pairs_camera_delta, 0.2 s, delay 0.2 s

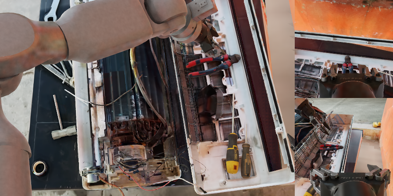R 382 71 867, -23 -56 79, 96 -26 9, 102. L 202 -149 1007, 58 11 81, 27 91 -31, 57. Camera 1063, 0 -33 -94

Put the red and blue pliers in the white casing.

L: position x=+0 y=-2 z=-13 rotation rx=-0.1 ry=+0.2 rz=+0.1 grip=+1
